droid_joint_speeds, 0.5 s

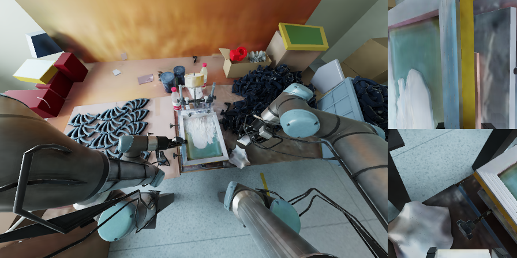R joints 67 -105 125 -93 -80 -356, 325 -250 181, -19 26 -95, 48 87 15, 55. L joints 60 -71 155 -219 -125 -54, 341 86 114, 22 -79 -57, -4 58 -81, 37. Camera 106 29 741, 46 -1 -89, -1 -100 0

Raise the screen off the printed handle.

[-0.28, 0.71, 0.03, 0.18, -0.01, 0.05, 0.82, 0.00, 0.00, 0.00, 0.00, 0.00, 0.00, 0.59]
